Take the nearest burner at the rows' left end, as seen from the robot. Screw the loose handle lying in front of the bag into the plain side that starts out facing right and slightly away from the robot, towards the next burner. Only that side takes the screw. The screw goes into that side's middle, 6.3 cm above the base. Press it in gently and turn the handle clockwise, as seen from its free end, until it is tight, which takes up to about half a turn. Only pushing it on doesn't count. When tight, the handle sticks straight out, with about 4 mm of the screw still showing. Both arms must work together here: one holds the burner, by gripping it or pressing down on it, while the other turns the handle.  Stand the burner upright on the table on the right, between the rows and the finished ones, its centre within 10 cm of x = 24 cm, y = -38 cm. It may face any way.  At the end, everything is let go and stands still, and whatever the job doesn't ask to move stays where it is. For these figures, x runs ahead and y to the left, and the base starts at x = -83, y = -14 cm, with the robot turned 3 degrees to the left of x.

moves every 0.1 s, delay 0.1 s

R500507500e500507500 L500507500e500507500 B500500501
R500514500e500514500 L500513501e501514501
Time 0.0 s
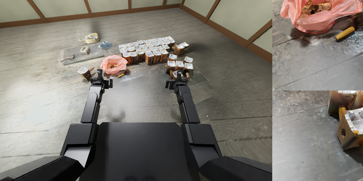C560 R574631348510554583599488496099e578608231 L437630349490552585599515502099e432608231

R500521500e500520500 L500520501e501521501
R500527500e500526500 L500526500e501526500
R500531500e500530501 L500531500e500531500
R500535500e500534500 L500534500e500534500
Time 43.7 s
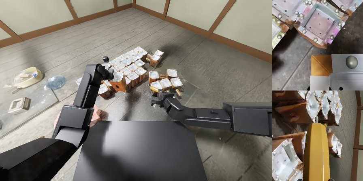C560 R537620318471536589508409540022e619566269 L460617343525587543596481482011e423600252

R496504497504499496490 L524497509500508499490e496492519
R497503497504499496490 L529498509500508498490e497491521
R498501497506500494490 L532498509501512500490
R497502498507500494490 L533498512501513500490
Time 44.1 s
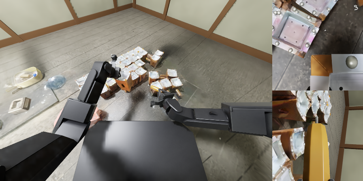C560 R538618318473530592501405531022e618567269 L472616346533586539592479468011e423597259

R495504497504499497490 L522499509500508499490
R497504497504499496490 L527499508500508498490e503490521
R499501498506500494490 L536499508500512498490e505488525
R498501498507500493490 L539497511501514500490
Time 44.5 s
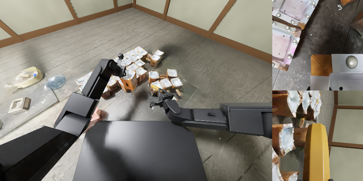C560 R538617318476523594495403523022e617568269 L481616349540585534587477456011e424594265

R496503498504499496490 L523497510500507499490
R494505498503499497490 L528499507500508498490
R495504500503500497490 L530500506500510498490e507489521
R494504500503499497490 L531498508500509498490e508486524
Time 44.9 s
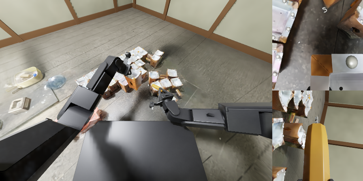C560 R539616319478518596489402515022e616568270 L491616352545585528580476446011e427591273

R494503499503499497490 L524497508501508500490
R496503499502500497490 L521498505500506499490
R495503499 L517499503500504499490
R491503501501499499490 L512497502
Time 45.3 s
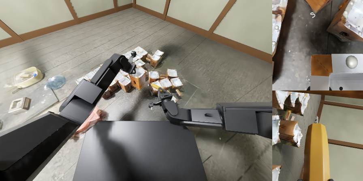C560 R538616320479515597486402512022e615569270 L498616354548584524575475439011e429587279

R490503503 L507497502e498494507
R489503505 L507497501e497493508
R490503505502499500490 L502498502
R491502506 L498497502
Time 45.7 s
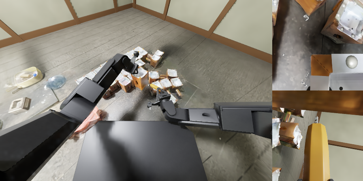C560 R536618320478515596485402512022e613570271 L501616354549584523573474437011e430586281

R490502506 L497499502
R492501504 L498500501
R495500503
R497499503 Le496496504
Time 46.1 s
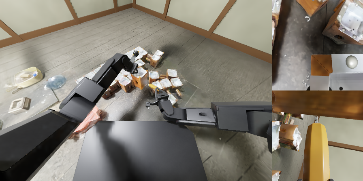C560 R534619321478514596484402511022e612572272 L501616354549584524573475437011e429585281

R497499502 Le497497503
R497499502
R497499502
R497500502
